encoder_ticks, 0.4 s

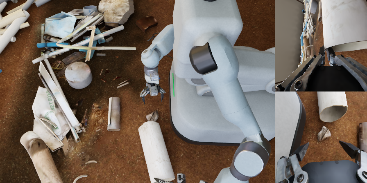R joints -70 66 -20 105 -43 -30 -62, 146 60 108, -9 44 -89, 98 20 0, 101. L joints -76 43 156 -46 74 -45 -64, 136 491 118, 78 -46 -43, -51 -6 -86, 7. Camera 226 683 1304, 1 -51 -86, -100 -2 0
1257,2802,1824,3242,1554,1711,1346,101,1187,2539,3825,1522,2892,1541,1323,7

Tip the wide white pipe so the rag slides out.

1232,2837,1850,3236,1506,1727,1321,101,1137,2556,3837,1589,2939,1518,1275,45
